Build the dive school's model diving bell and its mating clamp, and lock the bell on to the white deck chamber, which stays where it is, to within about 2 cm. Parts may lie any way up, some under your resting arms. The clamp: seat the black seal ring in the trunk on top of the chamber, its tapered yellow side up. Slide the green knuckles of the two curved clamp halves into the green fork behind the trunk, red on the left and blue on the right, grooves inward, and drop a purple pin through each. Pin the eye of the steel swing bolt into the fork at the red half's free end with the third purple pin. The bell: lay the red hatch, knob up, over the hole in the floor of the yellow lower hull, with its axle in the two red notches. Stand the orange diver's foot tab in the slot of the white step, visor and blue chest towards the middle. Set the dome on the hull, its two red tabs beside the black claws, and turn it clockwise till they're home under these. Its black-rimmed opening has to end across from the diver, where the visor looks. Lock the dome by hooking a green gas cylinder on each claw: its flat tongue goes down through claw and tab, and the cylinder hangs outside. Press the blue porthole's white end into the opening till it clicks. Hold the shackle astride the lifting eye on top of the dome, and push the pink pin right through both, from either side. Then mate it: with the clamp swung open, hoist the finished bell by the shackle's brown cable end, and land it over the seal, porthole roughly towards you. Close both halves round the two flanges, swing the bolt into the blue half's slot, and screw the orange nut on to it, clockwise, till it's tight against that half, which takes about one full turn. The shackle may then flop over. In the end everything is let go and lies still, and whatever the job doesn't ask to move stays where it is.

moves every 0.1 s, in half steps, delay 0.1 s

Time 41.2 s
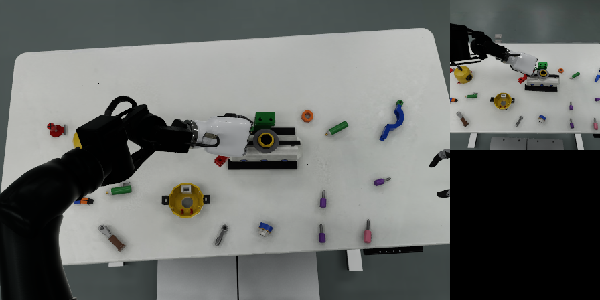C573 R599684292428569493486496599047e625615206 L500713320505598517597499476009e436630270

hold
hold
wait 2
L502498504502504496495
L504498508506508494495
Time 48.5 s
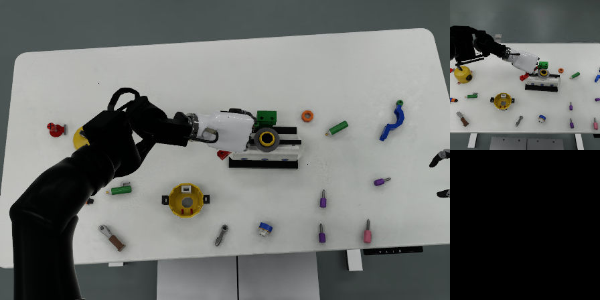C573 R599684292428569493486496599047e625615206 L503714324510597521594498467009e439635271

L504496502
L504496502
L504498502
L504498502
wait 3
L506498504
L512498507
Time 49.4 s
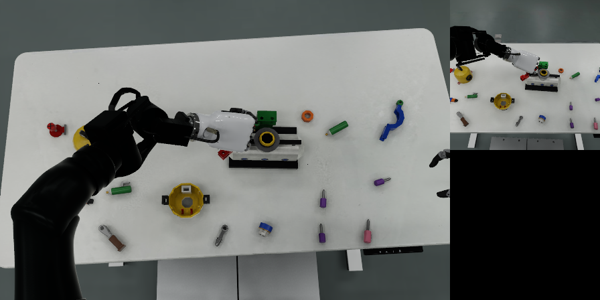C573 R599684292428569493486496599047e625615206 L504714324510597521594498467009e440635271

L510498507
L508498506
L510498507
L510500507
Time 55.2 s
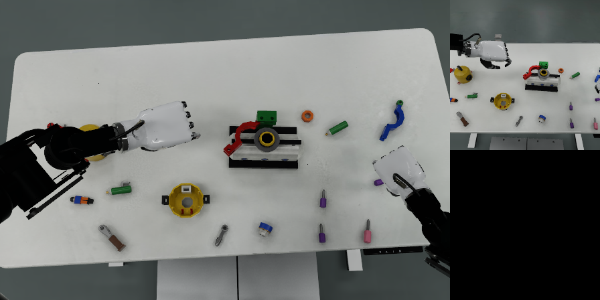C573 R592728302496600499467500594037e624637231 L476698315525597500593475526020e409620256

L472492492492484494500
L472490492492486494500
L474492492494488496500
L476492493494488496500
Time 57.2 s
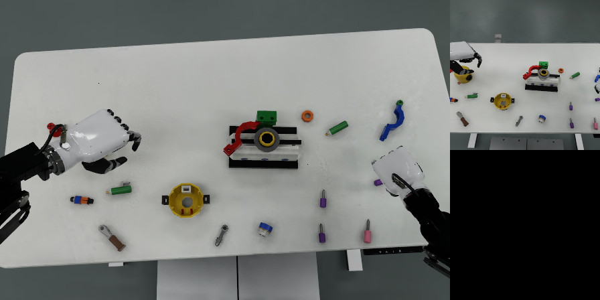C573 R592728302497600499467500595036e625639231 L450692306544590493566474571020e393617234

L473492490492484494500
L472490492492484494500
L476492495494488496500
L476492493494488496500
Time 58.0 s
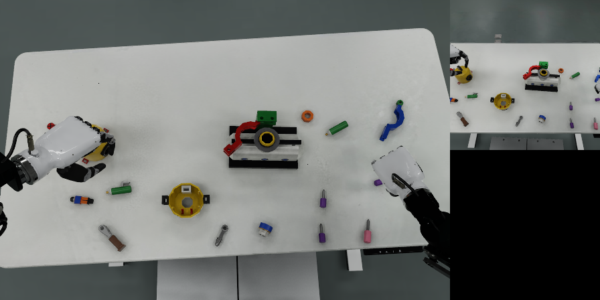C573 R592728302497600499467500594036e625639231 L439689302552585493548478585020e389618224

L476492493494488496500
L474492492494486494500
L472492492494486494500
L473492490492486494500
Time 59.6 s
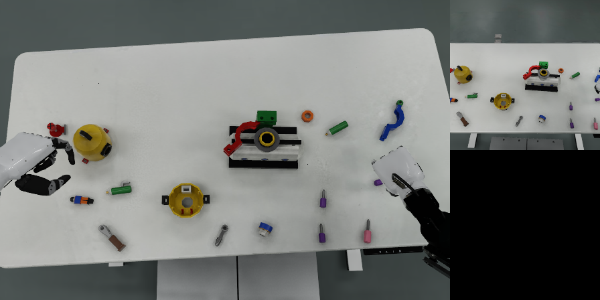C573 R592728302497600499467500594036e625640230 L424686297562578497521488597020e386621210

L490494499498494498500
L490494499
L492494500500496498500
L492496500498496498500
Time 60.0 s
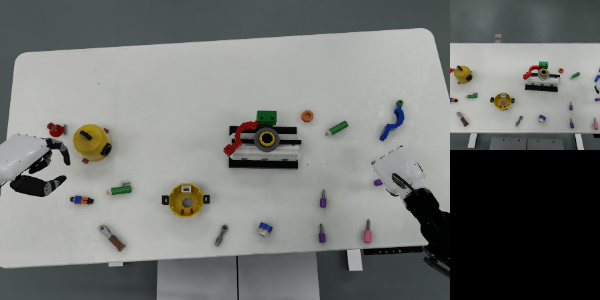C573 R592728302497600499467500594036e625640230 L423685296563578497518489598020e386621209

L492494500498496498500
L492494502500496498500
L492494502500494498500
L492496500
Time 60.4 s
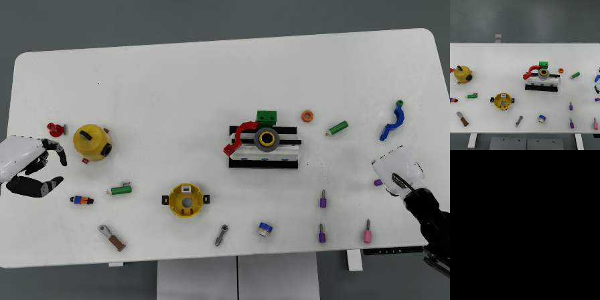C573 R592728302497600499467500594036e625640230 L421685296564577498515490598020e386621208

L494496498498496498500
L496496500
L494494502500496498500
L492494500
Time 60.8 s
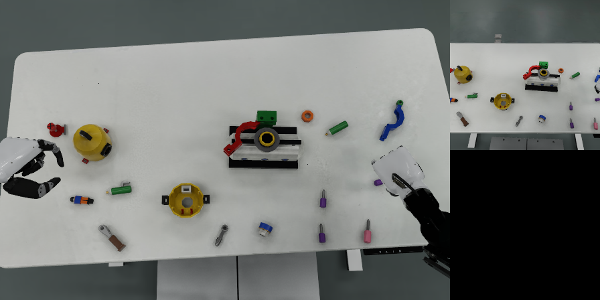C573 R592728302497600499467500594036e625640230 L420685295565576498513491599021e386622207

L494494500500496500500
L498496502
L502496502
hold
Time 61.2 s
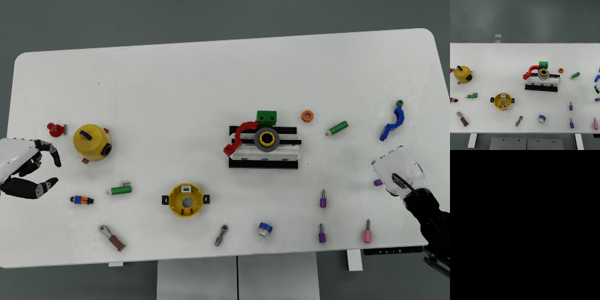C573 R592728302497600499467500594036e625640230 L419685295565576499511492599021e386622206

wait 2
R500506500
R500514500500500498500
R498516500
R496514500
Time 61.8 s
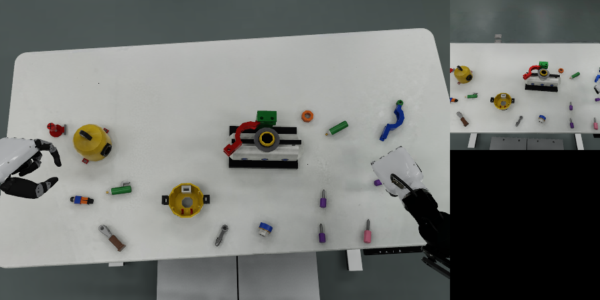C573 R592730302497600499467500594036e625641230 L419684295565576499511492599021e386622206

R498512500
R500512500502500498500
R500512500
R498510500
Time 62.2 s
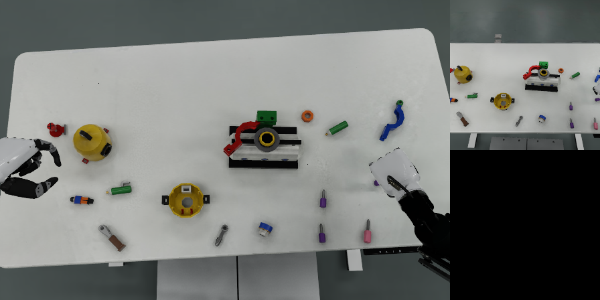C573 R592732303498600499467500594036e624642231 L419684295565576499511492599021e386622206

R498508500
R500508500
R500508500
R500506500
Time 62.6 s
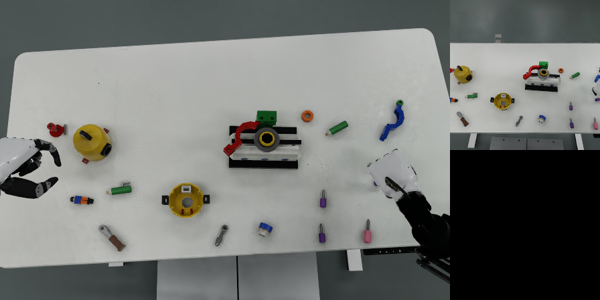C573 R592734303498600499467500594036e624644232 L419684295565576499511492599021e386622206

R498506500
R500506500
R500508500500500498500
R500508500e500514494
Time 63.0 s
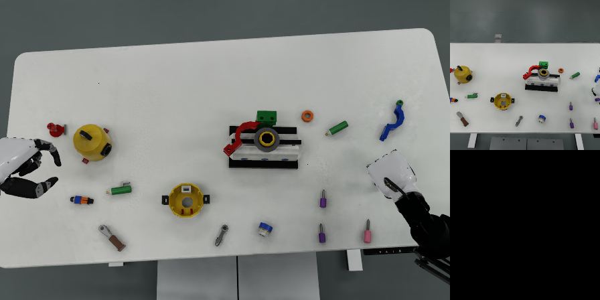C573 R591735303499600499467500594036e623645232 L419684295565576499511492599021e386622206

R498508500e500514492
R500514492
R500510496
R500506500
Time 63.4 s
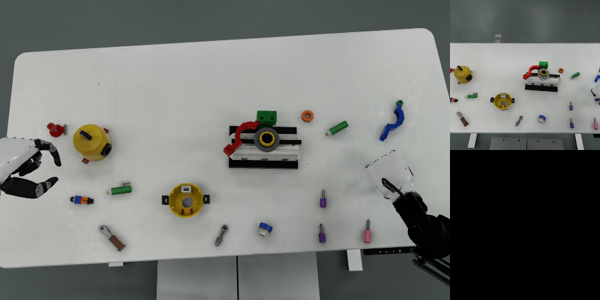C573 R591736303500600499467500594036e623647231 L419684295565576499511492599021e386622206

hold
hold
hold
hold
R498500500500498500466
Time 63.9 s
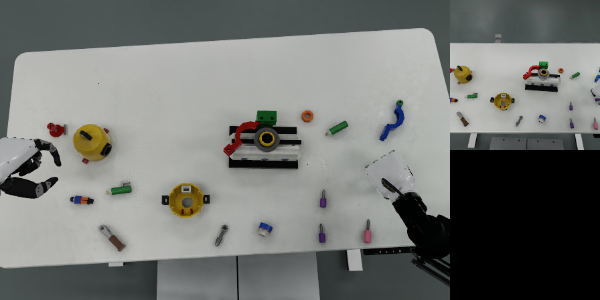C573 R591737303499600499467500594036e623647231 L419684295565576499511492599021e386622206

R500500500500500500466
R500498500500500500491
R500498502500500500491
R500498502500500500492
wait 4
R500488500
R500476500
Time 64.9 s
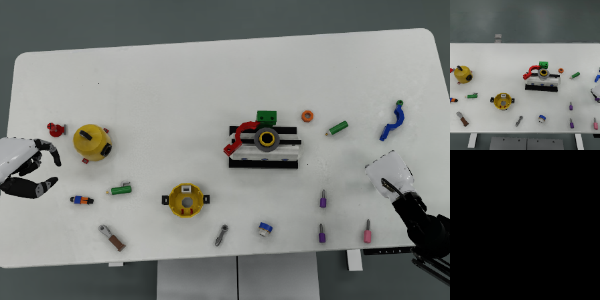C573 R591737303499600499467501594013e623647231 L419684295565576499511492599021e386622206

R500478500
R502478500
R502474500
R500468502
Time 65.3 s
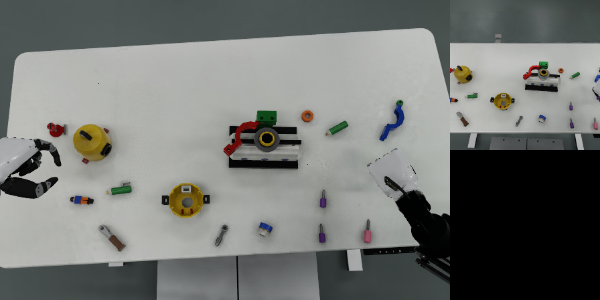C573 R591732302499600499467501594013e624644230 L419684295565576499511492599021e386622206

R500472500
R500484500
R502496500
hold
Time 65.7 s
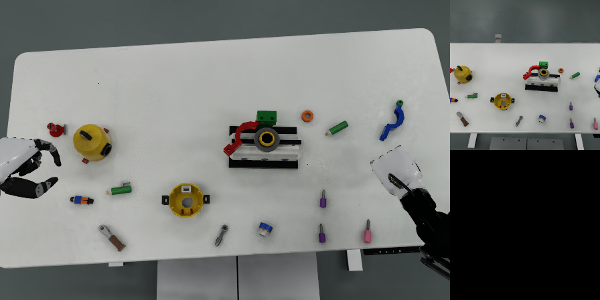C573 R591728303499600499467500594013e625641229 L419684295565576499511492599021e386622206

hold
R496488502500500502492
R492478504500500504492
R490472505500500506492
R490472503
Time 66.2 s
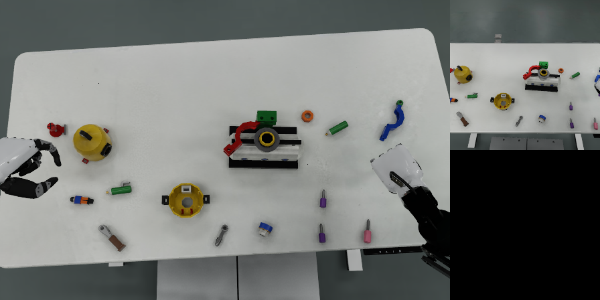C573 R590725303497600499467500594013e625640229 L419684295565576499511492599021e386622206

R492470506500502504492
R490470505500502506492
R492472506500500506492
R492472506500500504492
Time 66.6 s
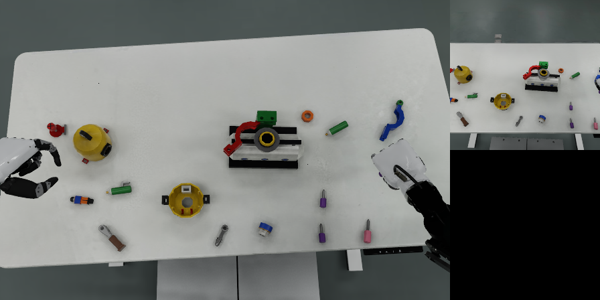C573 R588719304492600498468500595013e625637228 L419684295565576499511492599021e386622206

R496482504
R494480504502500504492
R492476502
R492472506500502504492
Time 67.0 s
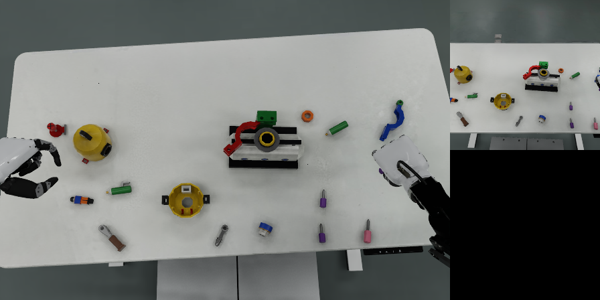C573 R587715304490600498468499595013e626636228 L419684295565576499511492599021e386622206

R490472505500502506492
R490470505
R492472504500500504492
R490472505500500506492
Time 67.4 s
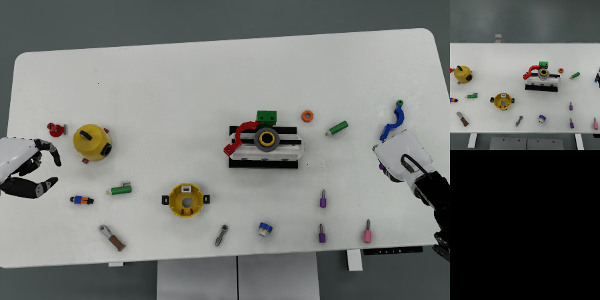C573 R585710305487599498469498595013e626633227 L419684295565576499511492599021e386622206

R492472506500502506492
R494482504
R494482504500500502492
R490476503500500504492
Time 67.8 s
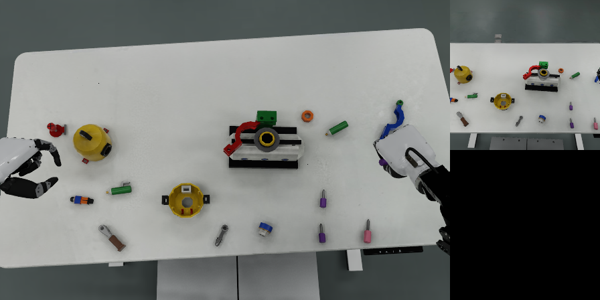C573 R583705306483599497470498595013e626632227 L419684295565576499511492599021e386622206

R490470505500500506492
R490472505500500506492
R492472506500502504492
R490472505500502504492
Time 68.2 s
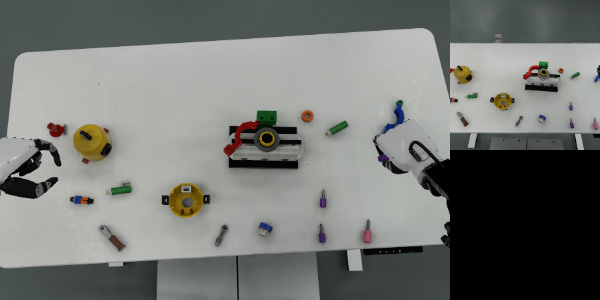C573 R581700307479598497471497596013e626630227 L419684295565576499511492599021e386622206

R490472505500500506492
R490472505500500506492
R496482506
R490486507500502506492
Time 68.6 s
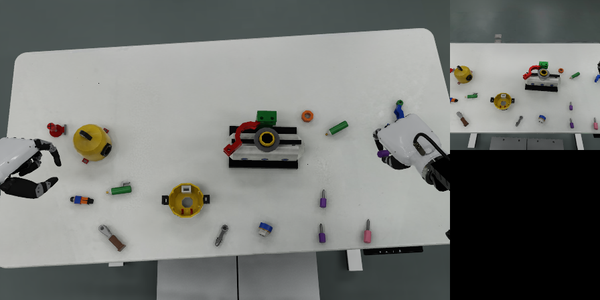C573 R579694308476597496472496596013e626629227 L419684295565576499511492599021e386622206

R481486509499502510492
R477484511499502510492
R477484511499502512492
R477482511499502512492
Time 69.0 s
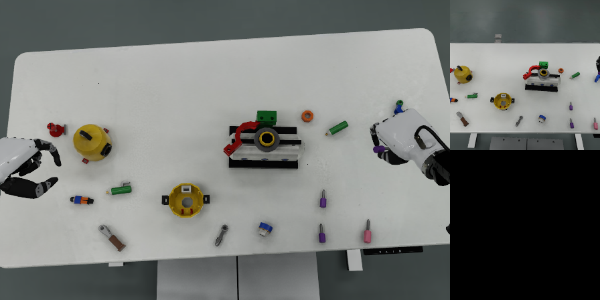C573 R575692309469595496473496596013e626629228 L419684295565576499511492599021e386622206

R477484511499502512492
R481488509500502508492
R481494509499502510492
R475496511497502514492
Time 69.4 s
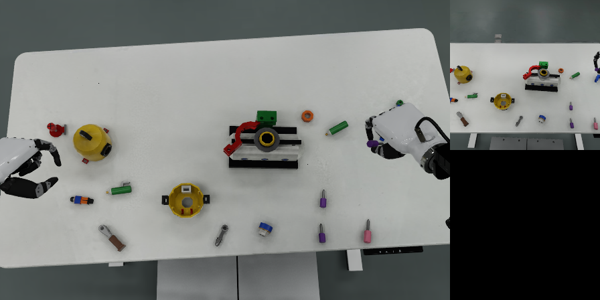C573 R571689311461592496476494597013e625630230 L419684295565576499511492599021e386622206

R471498512497502514492
R471500512499502514492
R471498514499504514492
R479502509497504512492
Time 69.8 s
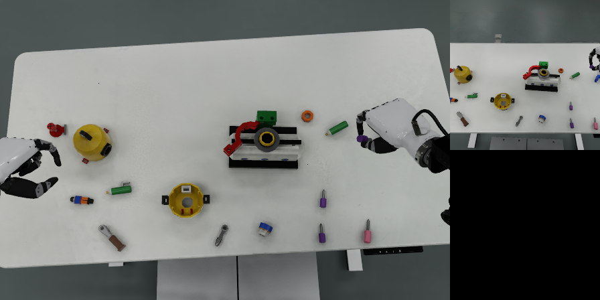C573 R565688314452587495478493597013e624632232 L419684295565576499511492599021e386622206

R477502509497502512492
R475502511497502514492
R471502510499502514492
R471504510499502514492
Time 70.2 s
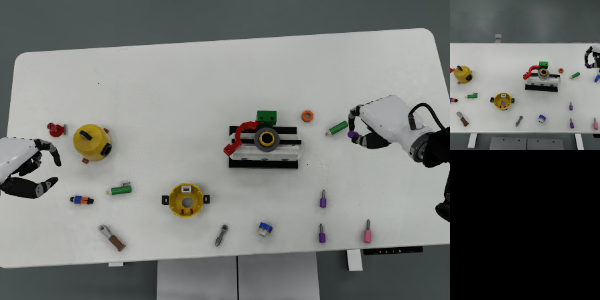C573 R560688316444583495481492598013e623634235 L419684295565576499511492599021e386622206

R471504510497502514492
R477504509497502512492
R477502509497502512492
R473504510497504514492
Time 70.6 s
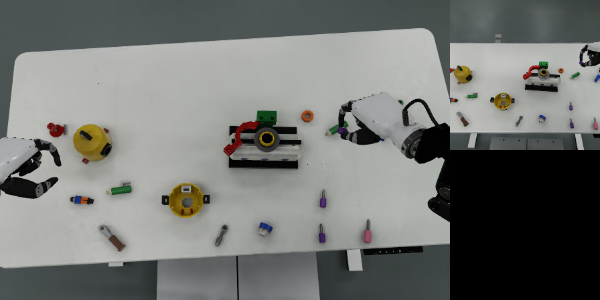C573 R556688318438578495483492598013e622637237 L419684295565576499511492599021e386622206

R471502512497504514492
R471504510497502514492
R471502510499502516492
R478504507497502512492
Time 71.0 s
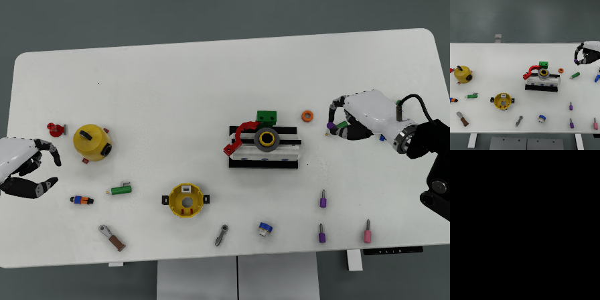C573 R550688321429570496486492599013e621640239 L419684295565576499511492599021e386622206

R478506507497502512492
R475502511497502514492
R471504510497502514492
R471502512497504514492
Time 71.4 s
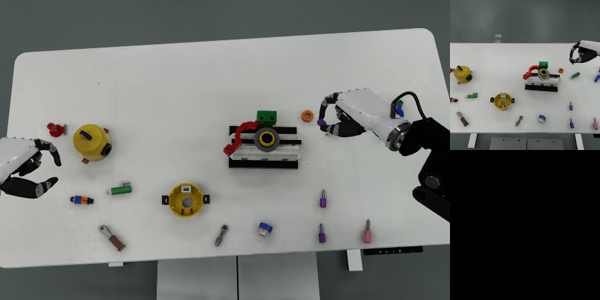C573 R546688322424564496488492599013e619642241 L419684295565576499511492599021e386622206

R469504510497504516492
R477504509499502512492
R478506507497502512492
R475506509497502514492
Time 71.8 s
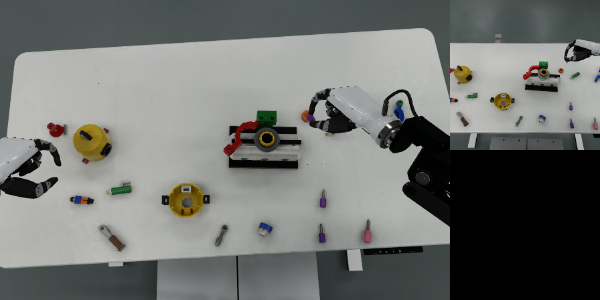C573 R541688325417556497491492599013e617646243 L419684295565576499511492599021e386622206

R471508510497502514492
R471506510497504514492
R469506510497504516492
R478506507497502512492
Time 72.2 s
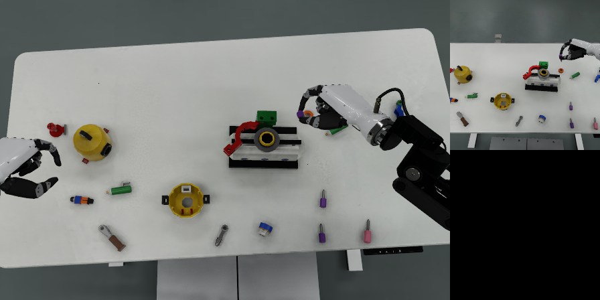C573 R536688327413549498494493600013e615649245 L419684295565576499511492599021e386622206

R478510507497502512492
R475510511497502514492
R471514508497502514492
R471512508497502514492
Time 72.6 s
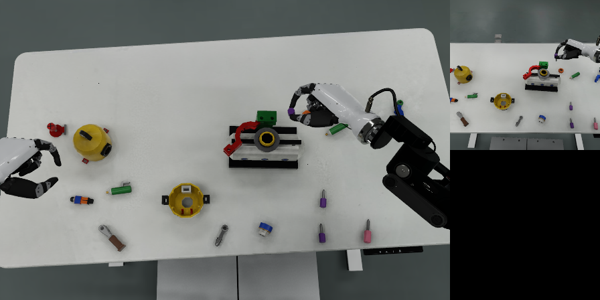C573 R531690329408540499496494600013e612654247 L419684295565576499511492599021e386622206

R469512508497502514492
R473512508497502512492
R476514507497502512492
R480514507497502512492
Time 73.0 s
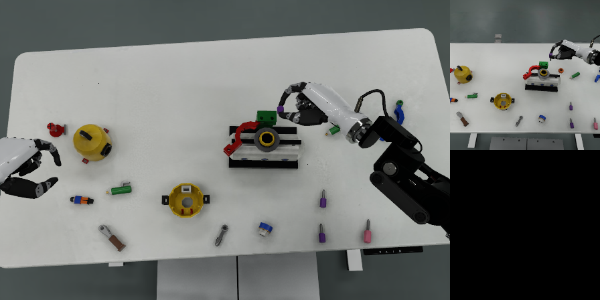C573 R526692331405532500498495600013e609658249 L419684295565576499511491599021e386622206

R482514505497502510492
R482512505500502508492
R484512505500502508492
R486512503498502508492
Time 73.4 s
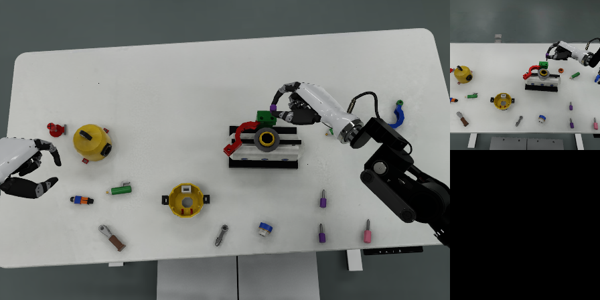C573 R523694332404526501500495600013e606661249 L419684295565576499511491599021e386622206

R486512503498502508492
R488510503500502506492
R490508503498500506492
R490508501
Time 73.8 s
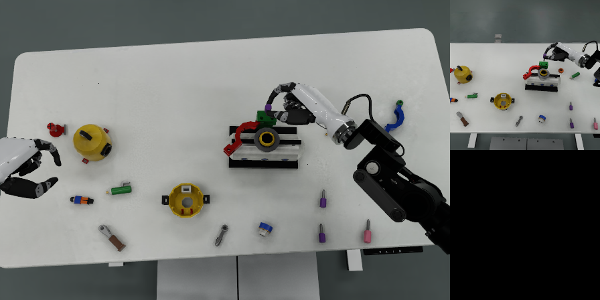C573 R521695333402521502501497600013e604663250 L419684295565576499511491599021e386622206

R492508502
R494508500
R498510500500502502492
R498510500
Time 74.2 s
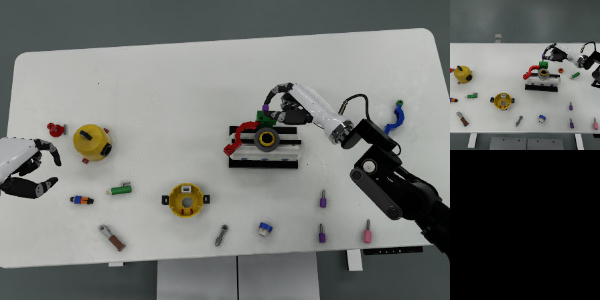C573 R520696334402520502501497600013e603664250 L419684295565576499511491599021e386622206

R498512500
R496510500
R498510500
R498510498
